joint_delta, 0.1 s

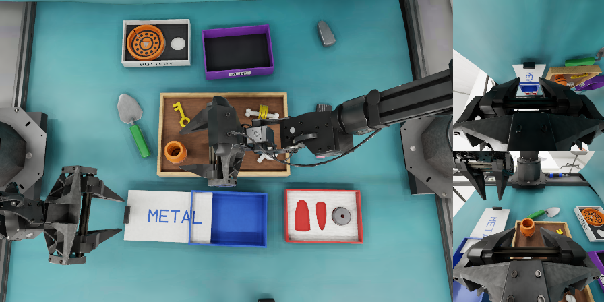R joints -1 25 30 -1 -30 2, -2 75 74, -2 91 -42, 100 1 -2, 62. L joints -36 -17 58 34 28 120, -123 202 86, -4 -50 -87, 100 -6 -1, 47. Camera -128 -3 673, 20 0 -98, -2 -100 0

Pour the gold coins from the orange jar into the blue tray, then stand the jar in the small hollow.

R501524481502494499499 L500500500500500500501
